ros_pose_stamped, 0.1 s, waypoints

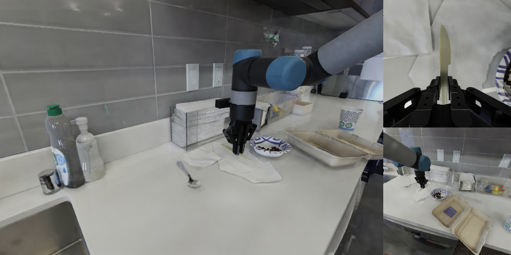R 559 22 59, -1 0 -100, -14 -99 0, 12. Camera 228 491 341, 73 -59 -35, -63 -78 0
pose: {position: {x: 0.5590, y: 0.0223, z: 0.0587}, orientation: {x: -0.997, y: 0.072, z: 0.006, w: 0.000}}
gripper: {position: 0.0121}

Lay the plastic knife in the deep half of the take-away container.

pose: {position: {x: 0.5614, y: 0.0211, z: 0.0757}, orientation: {x: -0.997, y: 0.075, z: -0.003, w: 0.000}}
gripper: {position: 0.0000}
